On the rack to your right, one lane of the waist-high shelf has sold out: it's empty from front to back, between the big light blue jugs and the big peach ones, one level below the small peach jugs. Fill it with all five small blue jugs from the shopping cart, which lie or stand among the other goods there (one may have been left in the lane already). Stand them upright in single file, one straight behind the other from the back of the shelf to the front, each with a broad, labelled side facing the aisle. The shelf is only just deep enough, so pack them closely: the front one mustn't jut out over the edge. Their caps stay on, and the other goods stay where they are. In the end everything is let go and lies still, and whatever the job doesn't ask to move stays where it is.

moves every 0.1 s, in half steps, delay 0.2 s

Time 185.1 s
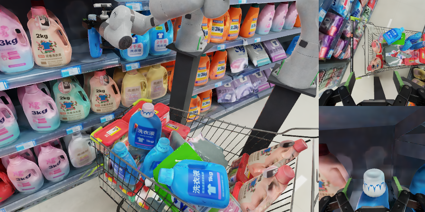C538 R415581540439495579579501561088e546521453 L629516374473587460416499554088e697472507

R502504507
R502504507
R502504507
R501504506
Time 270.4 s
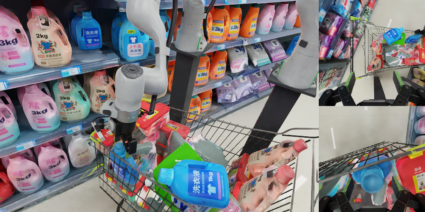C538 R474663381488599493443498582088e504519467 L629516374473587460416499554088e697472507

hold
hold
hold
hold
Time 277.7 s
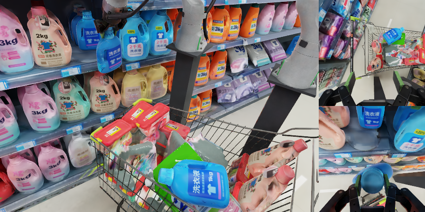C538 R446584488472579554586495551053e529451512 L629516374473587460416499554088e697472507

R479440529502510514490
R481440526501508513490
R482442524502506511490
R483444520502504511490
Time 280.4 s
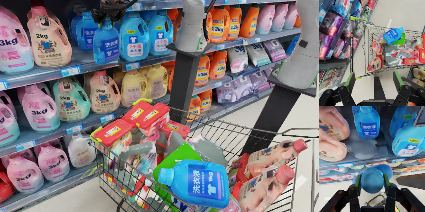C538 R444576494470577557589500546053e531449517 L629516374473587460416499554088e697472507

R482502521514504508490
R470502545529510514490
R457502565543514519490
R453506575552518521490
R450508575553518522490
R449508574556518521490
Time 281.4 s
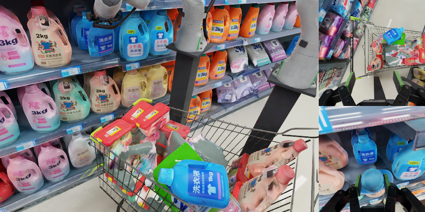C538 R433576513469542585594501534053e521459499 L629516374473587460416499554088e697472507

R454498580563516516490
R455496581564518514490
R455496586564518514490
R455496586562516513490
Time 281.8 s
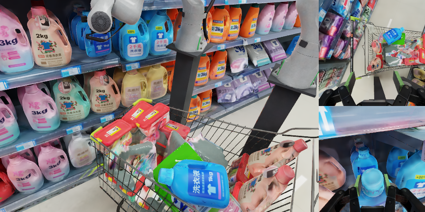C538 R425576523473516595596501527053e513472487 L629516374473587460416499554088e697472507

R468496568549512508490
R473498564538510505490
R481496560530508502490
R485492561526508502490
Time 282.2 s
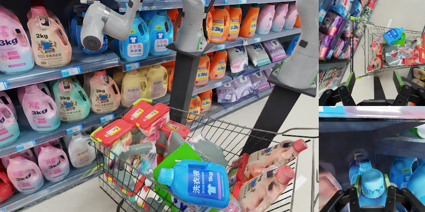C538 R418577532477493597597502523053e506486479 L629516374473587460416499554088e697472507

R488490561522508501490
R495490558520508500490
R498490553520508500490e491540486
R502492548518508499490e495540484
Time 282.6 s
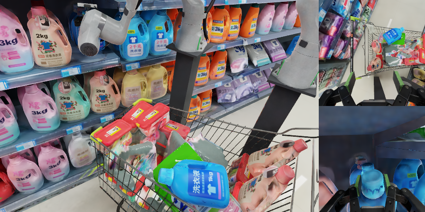C538 R414577536478487597597502522053e503492477 L629516374473587460416499554088e697472507

R503494544518506499490
R507496538517506497490
R508498536514506498490
R507496538512506497490
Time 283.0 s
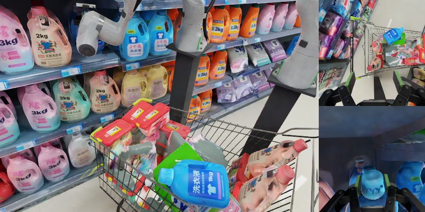C538 R412576540479483596598503522053e502495477 L629516374473587460416499554088e697472507

R507494538512506497490
R510494537511506495490e505524484
R512496534511506495490e506522485
R515494531511506495490
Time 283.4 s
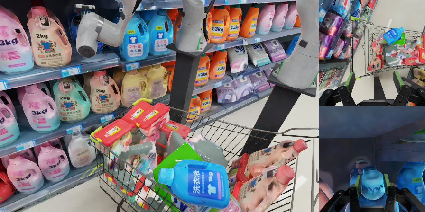C538 R411577541479482596597503522053e501497476 L629516374473587460416499554088e697472507

R520494530511508495490
R520496530511508495490
R520496530508510496490
R519498521505508496490
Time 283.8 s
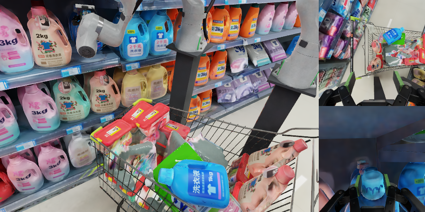C538 R411576542478480595597502523053e502498475 L629516374473587460416499554088e697472507

R516498512502506497490
R512498504
R507496500
R504496498
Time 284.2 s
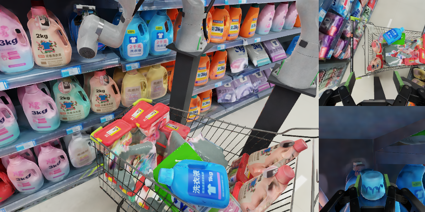C538 R412576545481477596598500519053e502500474 L629516374473587460416499554088e697472507

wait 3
R501508498
R501516498
R501522498
R498522499
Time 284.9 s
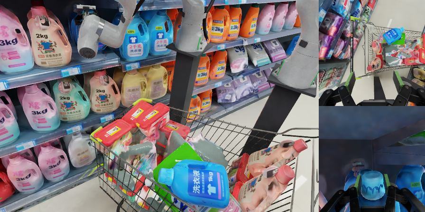C538 R413576545482477596598500519053e502500474 L629516374473587460416499554088e697472507

R498528499e501526488
R496532499e502532487
R494532498
R490526497
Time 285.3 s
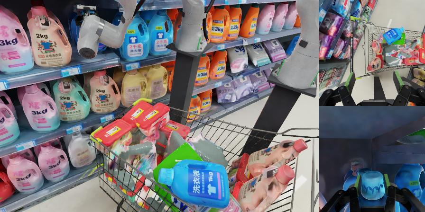C538 R414578545483478596598500517053e502501473 L629516374473587460416499554088e697472507

R487518498
R484514498
R483512500
R483510500500496503536
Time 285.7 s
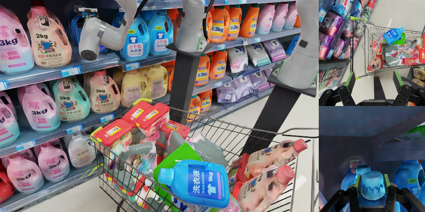C538 R415580545482478596598499518053e502502472 L629516374473587460416499554088e697472507

R483508500500496503536
R486508499502498501536
R490516497500496500525
R495534494495496496513
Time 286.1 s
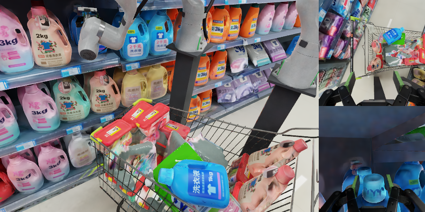C538 R414576545483476596598501518075e503503472 L629516374473587460416499554088e697472507

R498544496495496496500
R500544497495496496500e496520495
R498544499494496495500
R500536500495498496500
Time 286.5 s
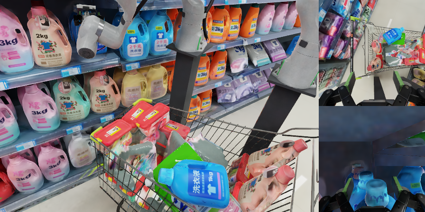C538 R413576545482475595598501518088e503503472 L629516374473587460416499554088e697472507

R501524498
R503512500
R502504501
hold
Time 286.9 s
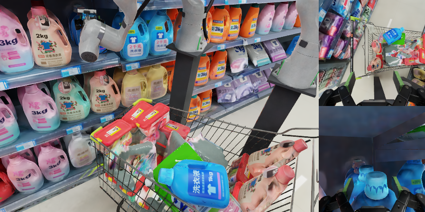C538 R413581544480476595598499520088e503505471 L629516374473587460416499554088e697472507

R500498503
R501498506
R501498506
R502498504
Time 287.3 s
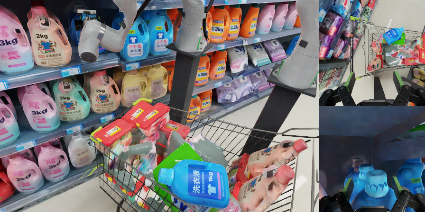C538 R413581544481477595598500520088e503506471 L629516374473587460416499554088e697472507

hold
hold
hold
hold
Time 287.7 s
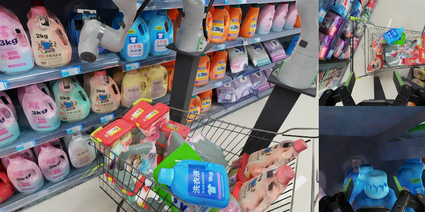C538 R413581545481477595598500519088e503505471 L629516374473587460416499554088e697472507

hold
hold
hold
hold
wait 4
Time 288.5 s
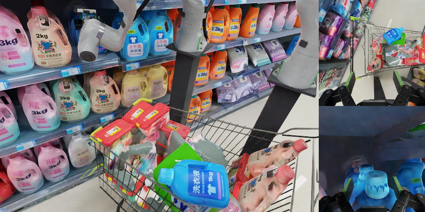C538 R413581544481478596598500519088e503504471 L629516374473587460416499554088e697472507

R519498477
R534494450
R547490428497500500500
R558482411496500499500
R560478408494500498500
R560478410491500496500e564458477
R561480416486500495500e562454483
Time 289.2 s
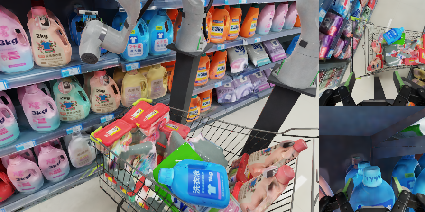C538 R419581533481481596598501520088e508501469 L629516374473587460416499554088e697472507

R559480419486500492500
R558480424483500493500
R558482424481498491500
R560484425478498489500
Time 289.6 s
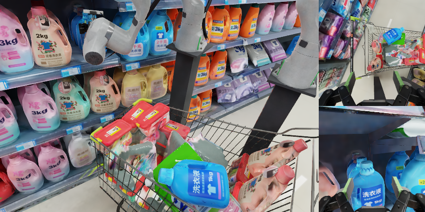C538 R427580519480490597598503521088e516495467 L629516374473587460416499554088e697472507

R561488426478494489500
R563490424478492489500e555436516
R564492426478490489500e558440515
R563498424478486489500
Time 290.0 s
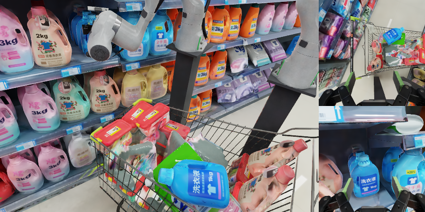C538 R435579507477503597597503523088e523486469 L629516374473587460416499554088e697472507

R561502426478482489500
R560504428478482489500
R562504429478482489500
R562504429480482490500
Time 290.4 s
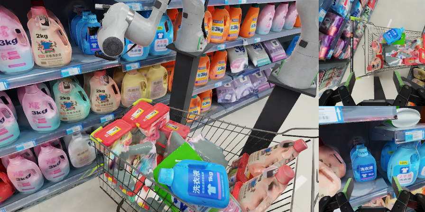C538 R444579495470516594595502530088e531478471 L629516374473587460416499554088e697472507

R560504428479482492500
R560506428479482492500
R560506428479480492500e546462526
R559506429479480492500e546466526
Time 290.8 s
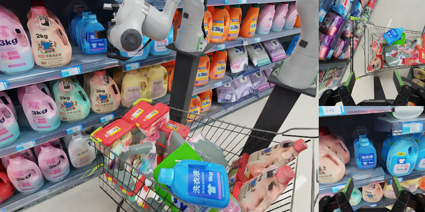C538 R452580483462528588592501540088e537471475 L629516374473587460416499554088e697472507

R560506428480480490500
R559504429480482490500
R556502430481482489500
R556504430481482489500
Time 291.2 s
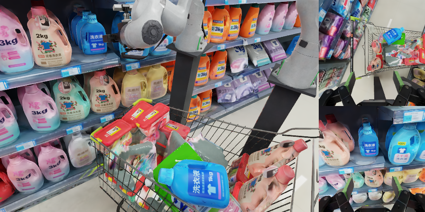C538 R461582470454540580587502549088e542467479 L629516374473587460416499554088e697472507

R556504430482482487500
R557506428482480487500
R557506428483480485500
R559506426483480485500
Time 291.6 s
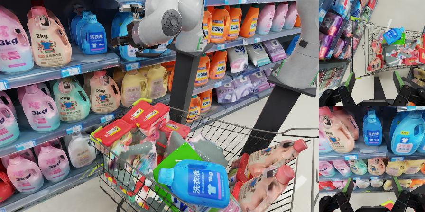C538 R470583459449550570582504557088e545463483 L629516374473587460416499554088e697472507

R559506426485480484500
R557508425487480483500
R553512424489478482500
R551514423489478482500
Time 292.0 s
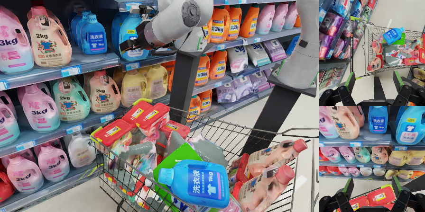C538 R478584446446561559576505564088e547460486 L629516374473587460416499554088e697472507

R546520420489478482500
R541522416489478482500
R538524414489476482500
R530530411491476481500
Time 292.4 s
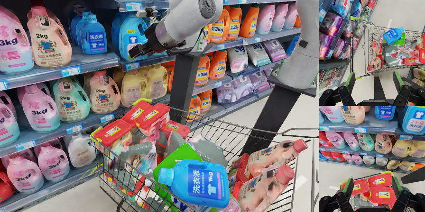C538 R486587435446570546570506572088e549459488 L629516374473587460416499554088e697472507

R527534408491476481500
R523540408491478481500
R518548407494478481500
R515558405496478482500
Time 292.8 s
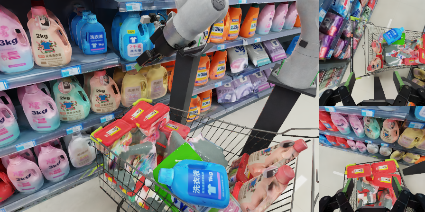C538 R493590422449579533562507579088e549460487 L629516374473587460416499554088e697472507

R511564404496478482500
R512570402496476482500
R513572401497476483500
R513570401499476482500
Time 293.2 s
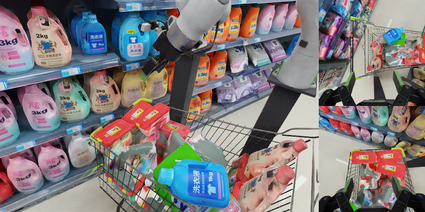C538 R497595409454586522554507584088e548462484 L629516374473587460416499554088e697472507

R514570399499476482500
R514572399497476480500
R516574400497476480500
R516576400498476479500
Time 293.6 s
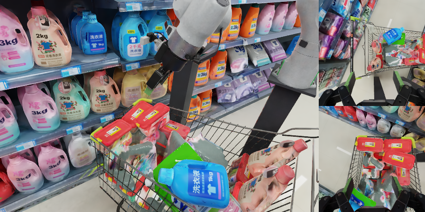C538 R501600396461591512545508589088e546467479 L629516374473587460416499554088e697472507

R517578401498476479500
R517578401498474479500
R519580400498474479500
R520582401499474477500
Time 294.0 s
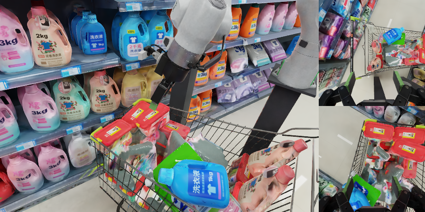C538 R505606383470595504536508593088e543473473 L629516374473587460416499554088e697472507

R520584401499476477500
R521584399499476477500e466606438
R521586399499474477500
R524588399499474477500
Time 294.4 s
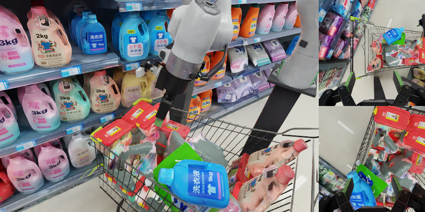C538 R509611370480598498527508596088e538481468 L629516374473587460416499554088e697472507

R526586407502476477500
R522584419504478478500
R517578433504482481500
R513572445505484484500
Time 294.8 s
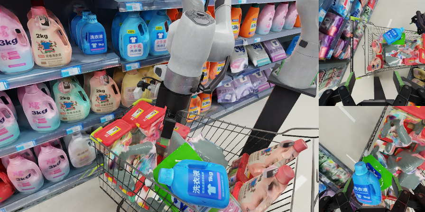C538 R513617356490599493517509598088e535491462 L629516374473587460416499554088e697472507

R512566457505486486500
R513562465505488486500
R512556477505490489500
R510556483505490489500
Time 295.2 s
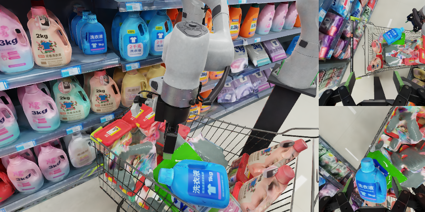C538 R514620349496600491512509599088e532500459 L629516374473587460416499554088e697472507

R509554487507490490500
R511554488507490490500
R512556487505490489500
R511556488505492489500
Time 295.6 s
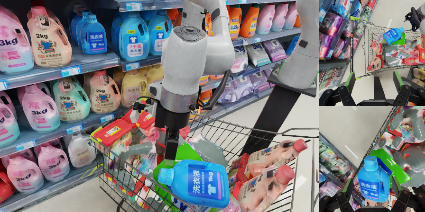C538 R515621346498600491510509599088e531504458 L629516374473587460416499554088e697472507

R509554494507492490500
R506552499506494492500
R505550504506494492500
R507548508506494495500
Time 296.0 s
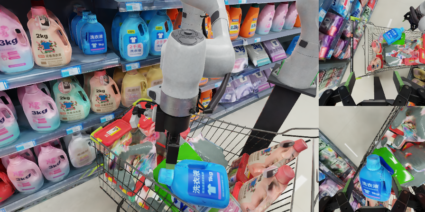C538 R515622343500600491509509599088e531507457 L629516374473587460416499554088e697472507

R507548508506494495500
R509548509506494495500
R506544505505496494500
R502534501
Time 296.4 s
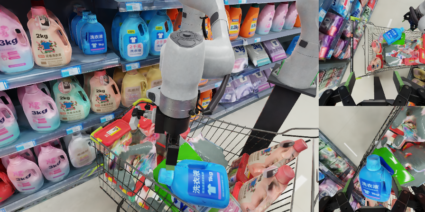C538 R516624344501600492507508599088e531510457 L629516374473587460416499554088e697472507

R498520499
R497506498
R501494498
R503490500
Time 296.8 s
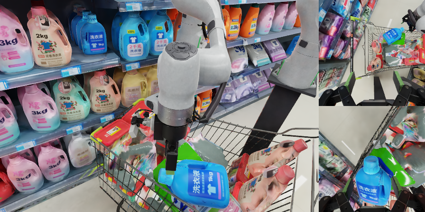C538 R516629344503600493507506600088e530514456 L629516374473587460416499554088e697472507

R503492502
R502496504
R501498506
R501498506
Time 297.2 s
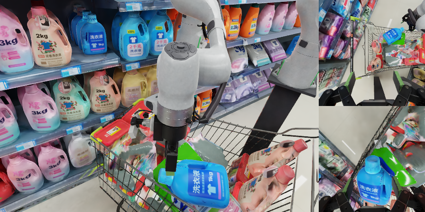C538 R516628343504600493507507600088e530514456 L629516374473587460416499554088e697472507

R501498506
R501498506
R501498506
R501498506
R501498506
R501498506
R501496506
R500496503
R499496502
hold
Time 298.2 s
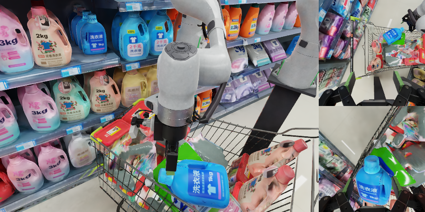C538 R517628344504600494506506600088e530514456 L629516374473587460416499554088e697472507

hold
hold
hold
R497502498
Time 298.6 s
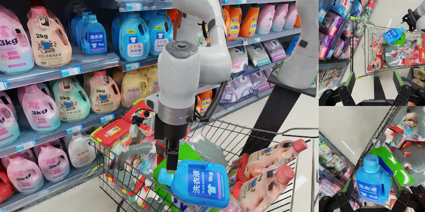C538 R516628344503600494506506600088e530513456 L629516374473587460416499554088e697472507

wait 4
R500530493
R500552493500500500500
R500558490
R501568486
R498566479
R498562476
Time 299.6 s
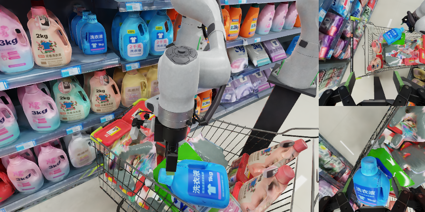C538 R517633346503600495506504600088e531516456 L629516374473587460416499554088e697472507

R496554475
R495546476
R495540479
R495536479
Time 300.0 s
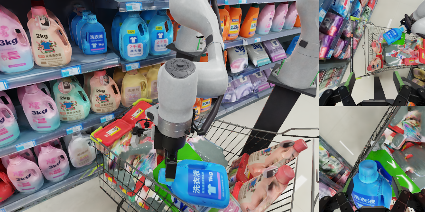C538 R517640345503600495506504600088e531522455 L629516374473587460416499554088e697472507

R496534482
R496532482498498499500
R496532485
R495526486
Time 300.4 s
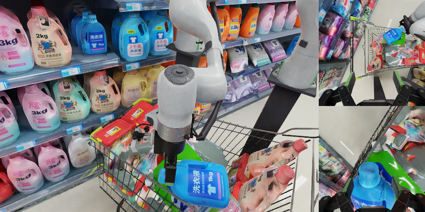C538 R517643344503600495507505600088e531526455 L629516374473587460416499554088e697472507

R495522489
R494516491
R495512494
R495512494
